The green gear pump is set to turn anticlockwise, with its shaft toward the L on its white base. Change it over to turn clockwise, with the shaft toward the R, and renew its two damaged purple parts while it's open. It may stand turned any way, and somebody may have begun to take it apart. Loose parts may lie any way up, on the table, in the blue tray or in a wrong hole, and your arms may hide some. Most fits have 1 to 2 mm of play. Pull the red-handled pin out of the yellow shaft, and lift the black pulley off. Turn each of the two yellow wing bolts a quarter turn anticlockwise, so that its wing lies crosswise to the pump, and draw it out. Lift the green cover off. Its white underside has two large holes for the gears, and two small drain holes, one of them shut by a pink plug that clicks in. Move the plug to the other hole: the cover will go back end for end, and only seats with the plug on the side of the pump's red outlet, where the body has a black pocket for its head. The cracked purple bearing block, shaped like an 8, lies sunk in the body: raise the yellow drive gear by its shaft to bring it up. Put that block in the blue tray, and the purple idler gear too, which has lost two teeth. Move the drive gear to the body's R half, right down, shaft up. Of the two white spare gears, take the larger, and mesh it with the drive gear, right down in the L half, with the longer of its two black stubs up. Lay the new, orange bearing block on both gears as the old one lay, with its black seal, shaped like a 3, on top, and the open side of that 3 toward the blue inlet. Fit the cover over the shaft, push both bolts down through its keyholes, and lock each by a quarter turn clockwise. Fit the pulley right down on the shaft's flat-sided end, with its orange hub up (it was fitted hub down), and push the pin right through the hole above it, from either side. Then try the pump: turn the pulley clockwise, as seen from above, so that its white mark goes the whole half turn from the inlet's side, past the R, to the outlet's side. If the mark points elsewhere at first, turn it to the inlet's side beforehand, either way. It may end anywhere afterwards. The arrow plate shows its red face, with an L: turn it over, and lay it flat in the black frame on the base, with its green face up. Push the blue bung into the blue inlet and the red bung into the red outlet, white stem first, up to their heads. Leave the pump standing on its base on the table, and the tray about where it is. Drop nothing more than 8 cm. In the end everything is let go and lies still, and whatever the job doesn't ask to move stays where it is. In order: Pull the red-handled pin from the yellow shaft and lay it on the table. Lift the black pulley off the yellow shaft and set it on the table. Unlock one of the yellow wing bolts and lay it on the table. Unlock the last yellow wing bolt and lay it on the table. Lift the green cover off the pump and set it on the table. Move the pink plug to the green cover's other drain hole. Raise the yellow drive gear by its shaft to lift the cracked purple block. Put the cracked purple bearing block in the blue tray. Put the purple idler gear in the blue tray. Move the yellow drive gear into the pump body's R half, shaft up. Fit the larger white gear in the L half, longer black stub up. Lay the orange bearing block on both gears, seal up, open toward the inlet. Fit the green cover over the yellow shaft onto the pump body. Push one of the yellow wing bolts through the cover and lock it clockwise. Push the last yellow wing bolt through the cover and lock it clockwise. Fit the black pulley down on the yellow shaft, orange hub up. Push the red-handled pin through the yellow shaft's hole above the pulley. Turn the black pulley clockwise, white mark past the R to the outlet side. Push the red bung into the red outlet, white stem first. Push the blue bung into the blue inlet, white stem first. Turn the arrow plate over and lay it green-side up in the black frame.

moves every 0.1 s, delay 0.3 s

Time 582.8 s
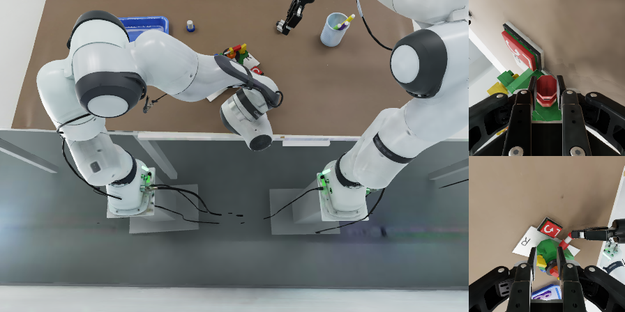C572 R548704431467591473485467407029e604612338 L513743400489550586447570452025e439621338

hold
L498499502
L497500503
L495500505
L494500506
L493500507
L493500508
L494500507
L495500506
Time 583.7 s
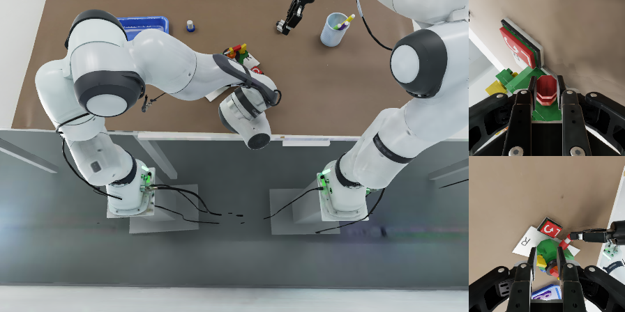C572 R548704431467591473485467407029e604612338 L512743402489550586447570452025e438621338

L495500506
L495500505
L495500505
L497500504
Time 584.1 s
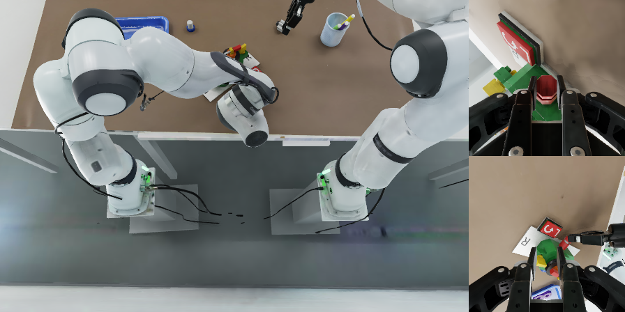C572 R548704431467591473485467407029e604612338 L511743404489550586447570452025e437621338

L498500502
L498500502
L498500502
L498500502
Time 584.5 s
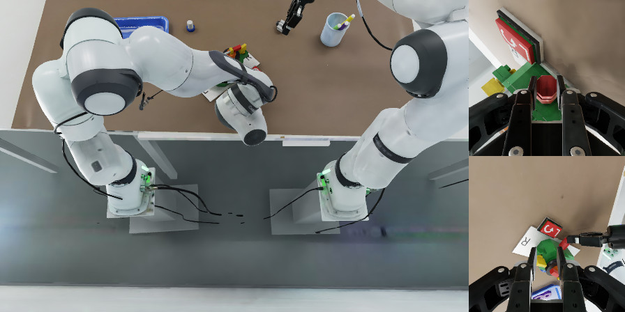C572 R548704431467591473485467407029e604612338 L510743404489551586446570452025e437620338

L498500502
L498500502
L498500502
L498500502
L498500502
L498500502
L498500502
L498500502
L498500502500499500514
L498500502500499500513
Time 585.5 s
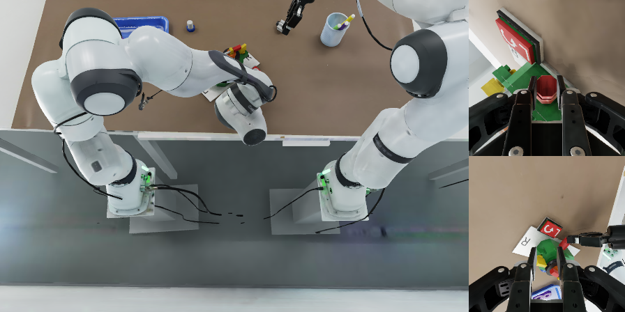C572 R548704431467591473485467407029e604612338 L510743404490551586446570452025e437620338

L498500502500499500513
L499500501500499500506
L504499495
L507499493
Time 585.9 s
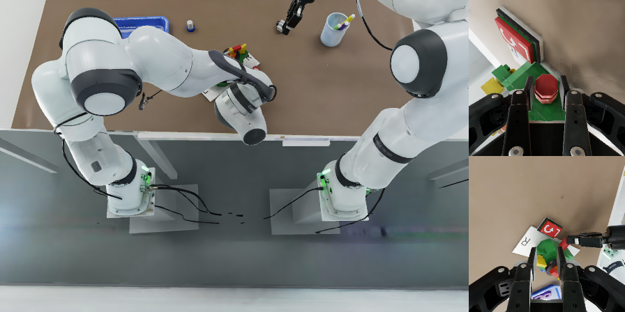C572 R548704431467591473485467407029e604612338 L508743406488550585447570452038e437620338

L507499492
L507499492
L507499492
L507499492
L507499493
L506499494
L503500497
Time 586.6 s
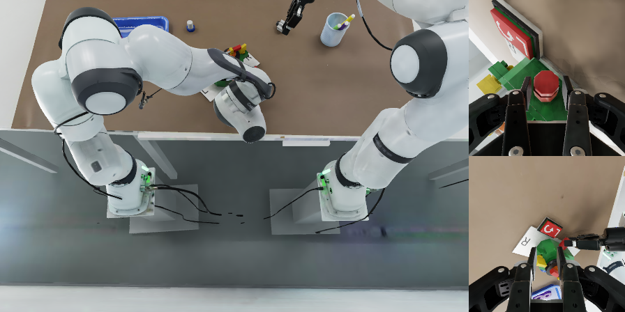C572 R548704431467591473485467407029e604612338 L508743406488550585447570451038e437620338

hold
hold
hold
L502498496
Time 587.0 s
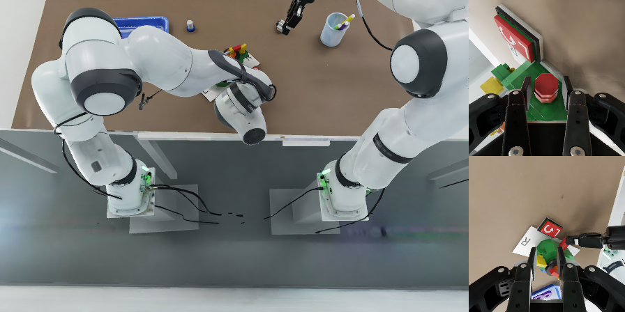C572 R548704431467591473485467407029e604612338 L509743405489551586447570452038e437620338

L502496492
L503490483
L503485476
L497471477498497499500
L491459481495497498500
L477451503491495495511
L466447524487494492511
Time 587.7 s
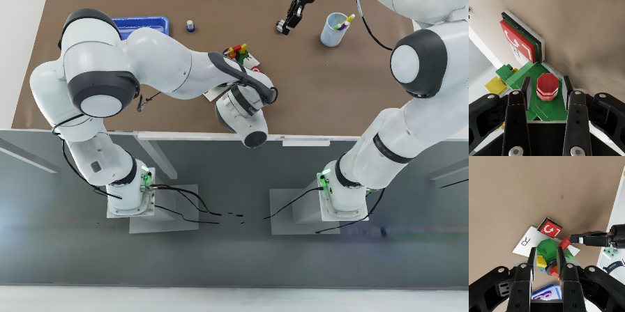C572 R548704431467591473485467407029e604612338 L511740400490551585448570452038e434619335

L458450540483493489510
L452455550480492487500
L455465547482492487500
L461474540484493489500
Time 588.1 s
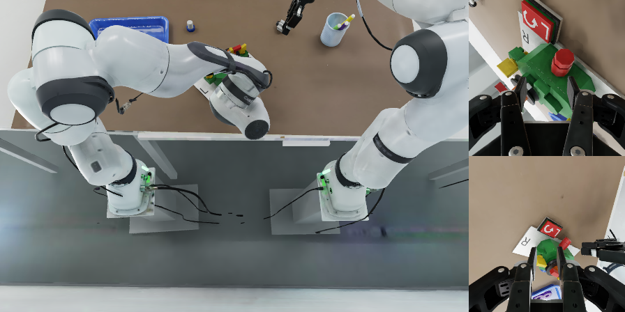C572 R548704431467591473485467407029e604612338 L507726403489560579456568442050e422614329

L468482533485494490500
L480492519489497493500
L482494522489497493500
L479495525488496492500
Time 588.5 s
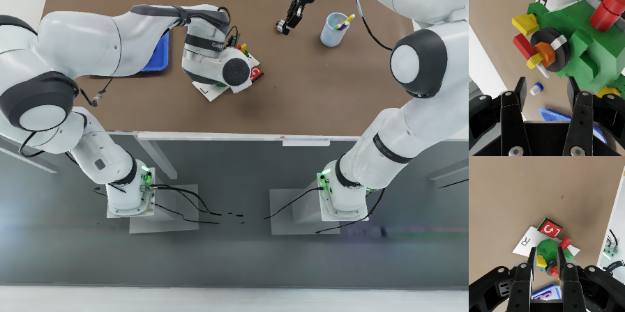C572 R548704431467591473485467407029e604612338 L495715417490572568469563429050e409611325

L476493531486495491500
L472491539486495490500
L472491542487495490500
L473493541487495490500
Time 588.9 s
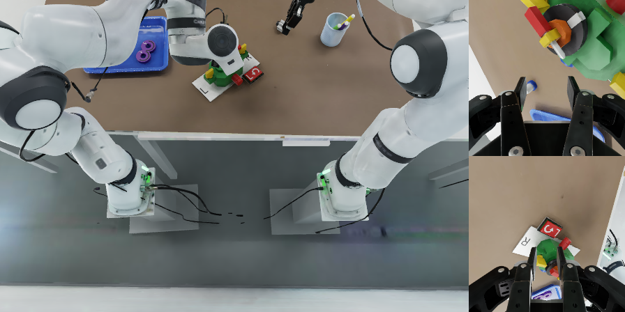C572 R548704431467591473485467407029e604612338 L489713423493580559477556421050e405611325

L475498541487494490500
L476502542487494490500
L478505543488495491500
L479512546488495491500
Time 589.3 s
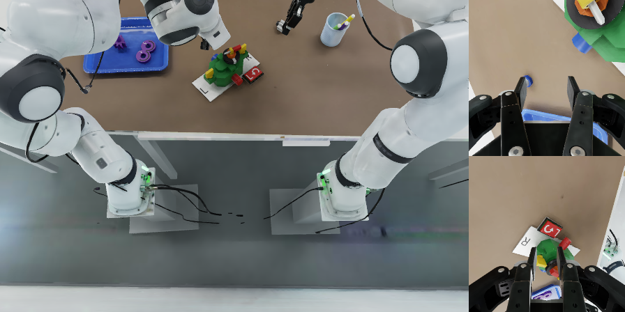C572 R548704431467591473485467407029e604612338 L480710434499589546488546412050e402611327

L480517549487495491500
L480520551487494492500
L479524552488494492500
L478526551487494493500
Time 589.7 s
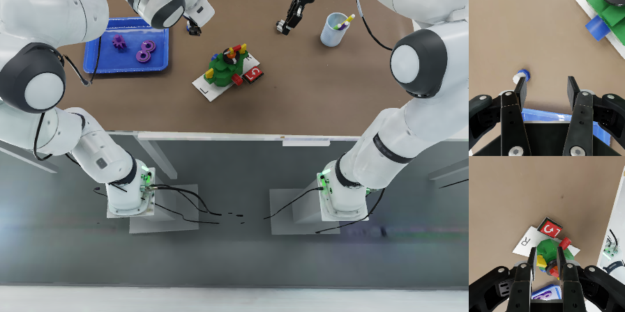C572 R548704431467591473485467407029e604612338 L471710444508594532499532405050e402612331

L478527550487495493500
L484521541491496496500
L484523541492497496500
L485526539491496496500
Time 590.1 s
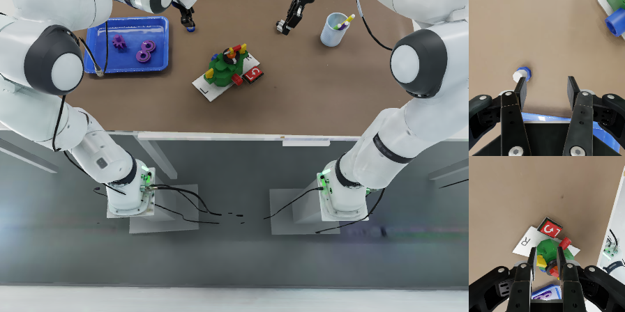C572 R548704431467591473485467407029e604612338 L464715455517597520508518402050e408613339

L483528539490497495500
L483526537492497496500
L487527533494498497500
L493526527495499498500
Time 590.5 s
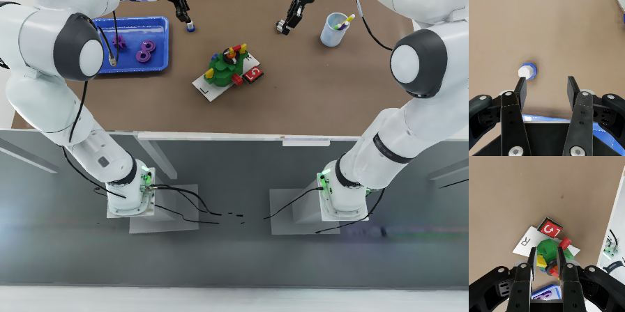C572 R548704431467591473485467407029e604612338 L459720462522597512514509401050e413616347

L496525522496499498500
L498523520497500499500
L497521518
L497519516498500499500
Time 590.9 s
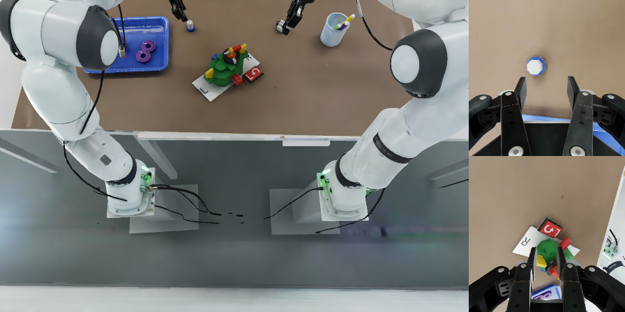C572 R548704431467591473485467407029e604612338 L456726468524597507516503401050e418619354

L499518514
L500518513
L501519512
L501517512e503510517
